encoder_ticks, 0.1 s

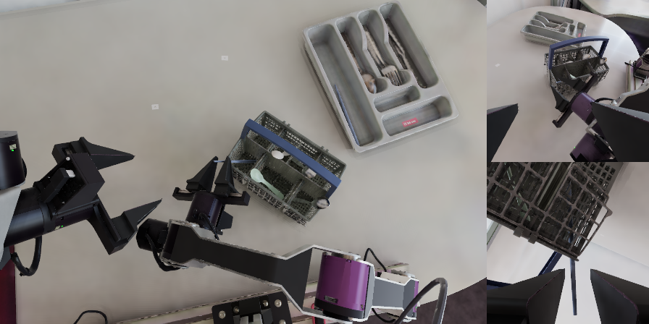R joints 66 130 89 -56 76 -110, 323 1 135, 87 -43 -23, 29 84 -46, 29. L joints -12 76 78 -62 36 44, 273 125 293, 28 -65 -70, -92 -40 1, 87. Camera 151 -11 761, 25 -5 -97, -19 -98 0
2802,3522,3058,1410,2909,794,29,1911,2915,2934,1338,2456,2547,87

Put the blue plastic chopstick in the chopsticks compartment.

2800,3522,3059,1398,2908,807,0,1911,2915,2934,1338,2456,2547,87
